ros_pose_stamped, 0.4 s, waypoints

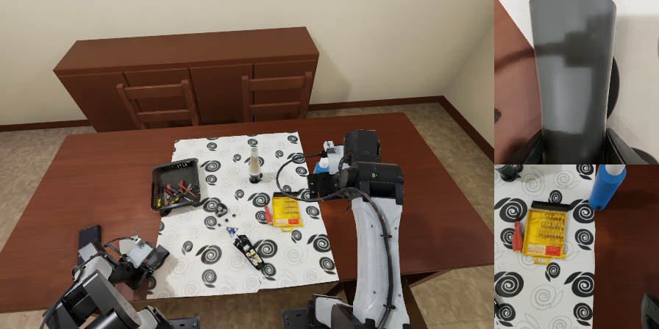R 276 -266 326, 51 0 -86, 3 -100 2, 96. L 192 316 16, 32 -24 -92, -58 -82 1, 39. Camera -66 -39 876, 62 -2 -78, -7 -100 -3
right_pose: {position: {x: 0.2764, y: -0.2661, z: 0.3262}, orientation: {x: 0.964, y: 0.020, z: 0.265, w: 0.008}}
right_gripper: {position: 0.0956}
left_pose: {position: {x: 0.1916, y: 0.3164, z: 0.0164}, orientation: {x: 0.934, y: -0.296, z: 0.191, w: 0.068}}
left_gripper: {position: 0.0386}

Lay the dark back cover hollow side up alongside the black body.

right_pose: {position: {x: 0.2787, y: -0.2453, z: 0.3132}, orientation: {x: 0.954, y: -0.038, z: 0.292, w: -0.059}}
right_gripper: {position: 0.0794}
left_pose: {position: {x: 0.1978, y: 0.3211, z: 0.0508}, orientation: {x: 0.931, y: -0.300, z: 0.201, w: 0.052}}
left_gripper: {position: 0.0344}
